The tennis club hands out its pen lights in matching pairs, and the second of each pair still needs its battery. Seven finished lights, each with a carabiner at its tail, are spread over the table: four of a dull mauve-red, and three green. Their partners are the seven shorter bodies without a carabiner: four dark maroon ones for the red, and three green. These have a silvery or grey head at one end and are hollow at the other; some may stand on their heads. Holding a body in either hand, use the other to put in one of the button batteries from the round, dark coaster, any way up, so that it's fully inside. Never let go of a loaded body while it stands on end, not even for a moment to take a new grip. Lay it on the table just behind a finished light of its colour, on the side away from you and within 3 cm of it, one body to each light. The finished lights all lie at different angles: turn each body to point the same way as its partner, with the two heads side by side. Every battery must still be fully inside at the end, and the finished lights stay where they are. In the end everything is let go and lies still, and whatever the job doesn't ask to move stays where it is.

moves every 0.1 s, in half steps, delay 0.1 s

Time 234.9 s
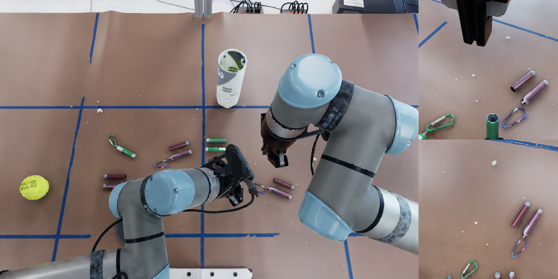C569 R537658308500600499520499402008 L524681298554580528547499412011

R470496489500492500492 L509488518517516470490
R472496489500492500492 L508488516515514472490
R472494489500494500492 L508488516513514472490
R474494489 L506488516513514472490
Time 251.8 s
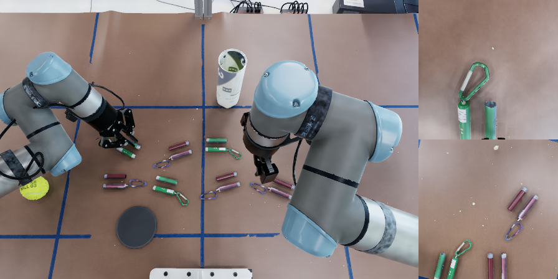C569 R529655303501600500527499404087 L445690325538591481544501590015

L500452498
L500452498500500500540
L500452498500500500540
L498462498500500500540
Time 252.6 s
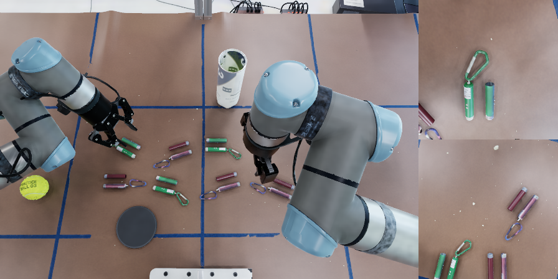C569 R529655303501600500527499404087 L445680325538591481544500590053

L500472498500500500532
L500474498500500500526
L500476498500500500514
L498478498
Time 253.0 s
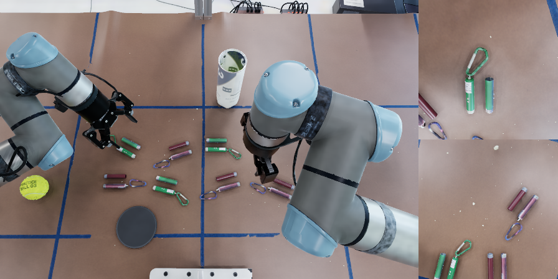C569 R529655303501600500527499404087 L445677325537591481544500590085

L498480498
L498482498
L500484498
L500484498
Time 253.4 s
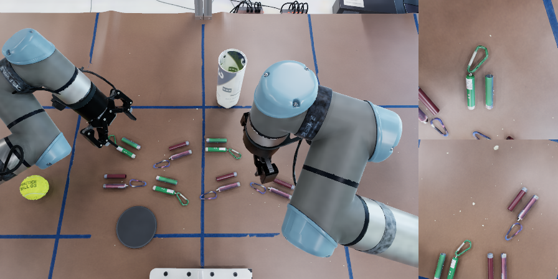C569 R529655303501600500527499404087 L445674325537591481544500590087

L500486498
L500488498
L498490498
L498490498
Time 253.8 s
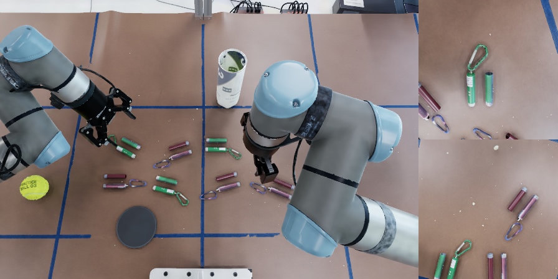C569 R529655303501600500527499404087 L445672325537591481544500590087

L498492498
L500492498
L500492498
L500492498
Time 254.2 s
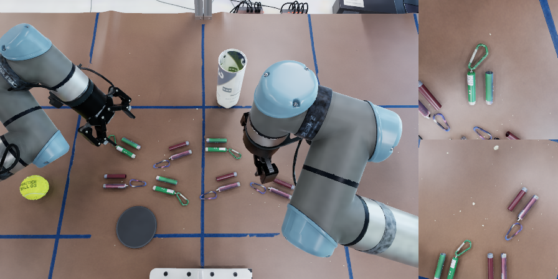C569 R529655303501600500527499404087 L445671325537591481544500590087

L500492498
L500492498
L498492498
L498492498
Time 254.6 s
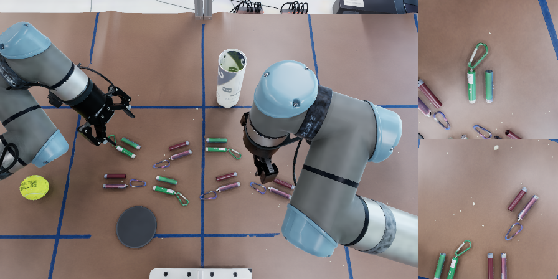C569 R529655303501600500527499404087 L445670325537591481544500590087

L498492498
L500492498
L500496498
L500498498
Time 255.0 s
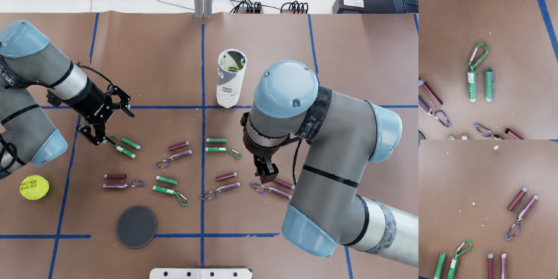C569 R529655303501600500527499404087 L445669325537591481544500590087

L500498500
L500500500
hold
hold
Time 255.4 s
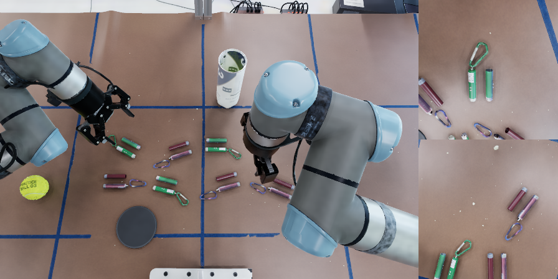C569 R529655303501600500527499404087 L445669325537591481544500590087

hold
hold
hold
hold
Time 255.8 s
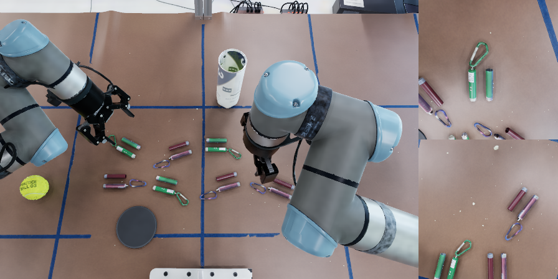C569 R529655303501600500527499404087 L445669325537591481544500590087

hold
hold
hold
hold
